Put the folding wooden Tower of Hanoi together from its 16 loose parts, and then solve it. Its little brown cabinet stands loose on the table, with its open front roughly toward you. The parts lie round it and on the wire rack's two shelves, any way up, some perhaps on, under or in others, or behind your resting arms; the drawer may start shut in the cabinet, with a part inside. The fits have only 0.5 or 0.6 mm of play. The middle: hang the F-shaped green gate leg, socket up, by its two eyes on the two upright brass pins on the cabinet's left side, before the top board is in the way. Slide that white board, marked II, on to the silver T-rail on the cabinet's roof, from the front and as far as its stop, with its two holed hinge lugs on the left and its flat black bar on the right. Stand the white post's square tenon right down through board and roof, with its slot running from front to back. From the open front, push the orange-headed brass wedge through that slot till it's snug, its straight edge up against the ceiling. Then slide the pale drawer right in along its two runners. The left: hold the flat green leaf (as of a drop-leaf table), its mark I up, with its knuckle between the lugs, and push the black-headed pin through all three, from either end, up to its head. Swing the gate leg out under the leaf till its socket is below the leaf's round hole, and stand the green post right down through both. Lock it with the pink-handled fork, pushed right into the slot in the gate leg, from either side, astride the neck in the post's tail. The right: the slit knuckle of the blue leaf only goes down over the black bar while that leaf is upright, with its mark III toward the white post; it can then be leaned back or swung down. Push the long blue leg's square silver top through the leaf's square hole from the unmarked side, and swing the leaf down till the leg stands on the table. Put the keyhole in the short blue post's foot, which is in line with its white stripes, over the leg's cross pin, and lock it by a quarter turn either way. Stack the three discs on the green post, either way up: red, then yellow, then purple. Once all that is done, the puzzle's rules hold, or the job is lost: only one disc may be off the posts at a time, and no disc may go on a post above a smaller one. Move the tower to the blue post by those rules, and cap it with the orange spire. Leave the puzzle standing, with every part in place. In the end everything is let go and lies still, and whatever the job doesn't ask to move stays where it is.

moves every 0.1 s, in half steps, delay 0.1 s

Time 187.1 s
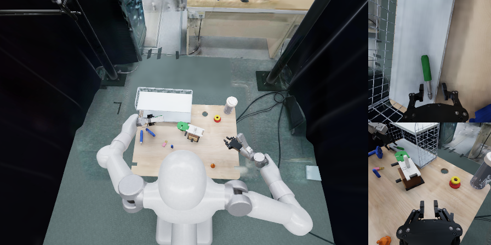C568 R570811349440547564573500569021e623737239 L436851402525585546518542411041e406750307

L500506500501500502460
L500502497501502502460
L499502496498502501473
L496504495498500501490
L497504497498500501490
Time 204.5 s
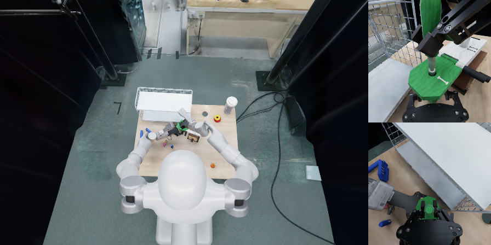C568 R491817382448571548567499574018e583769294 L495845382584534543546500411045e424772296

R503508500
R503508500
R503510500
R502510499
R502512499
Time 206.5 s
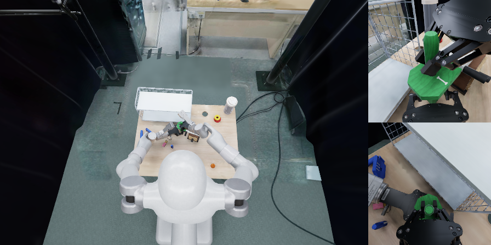C568 R492824382448571548567499574018e583769294 L495845382584534543546500411045e424772296

R502512499
R502508499
R500506497
R500504497
R502504499
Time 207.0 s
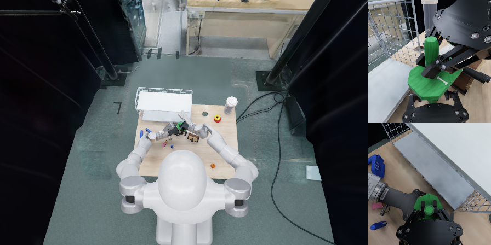C568 R492826382448571548567499574018e583769294 L495845382584534543546500411045e422772295

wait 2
R502504499 L493498498
R502506499 L488496495
R502504499 L471492485
R502504499 L459486477
R500504497 L447482472
R500504497 L444478469499496498500
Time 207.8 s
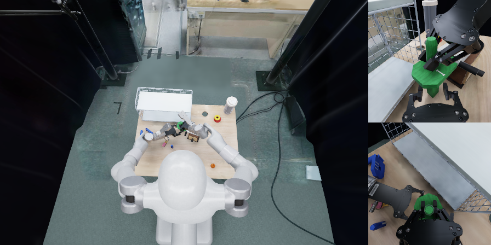C568 R492826382448570548567499574018e583769294 L488842378584534543546500411045e414770290

R500504497 L444480459497488500500
R500504497 L447484450498482501500
R500504497 L445494429498476501491
R500504497 L439502416496472501491
R502504499 L434516398494468502493e446476394
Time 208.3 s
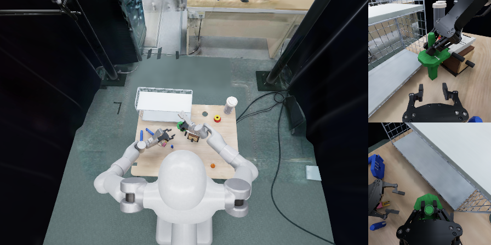C568 R492826382448570548567498574018e583769294 L473838366574534558562500421038e397765274

R502504499 L432520395496466501500e459476396
L435530393494464500500
L436538400494464502500
L454540421496468501500
L466538442496472501500
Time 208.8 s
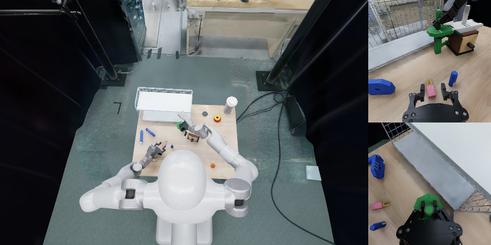C568 R492826382448570548567499574018e582769294 L456845344551537578584501445036e390761255

L488530473497480500500
L499524493497488500500
L503512503
L500504500
hold
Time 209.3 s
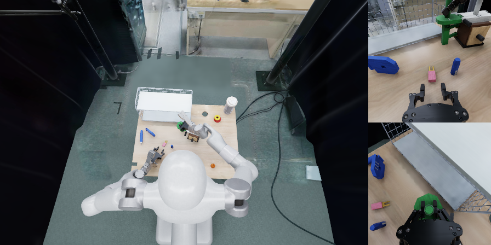C568 R492826382448570548567499574018e582769294 L454849341542538582589500454036e392763251

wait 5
L506506510
L511510519
L517514530
L520516536
L519514531
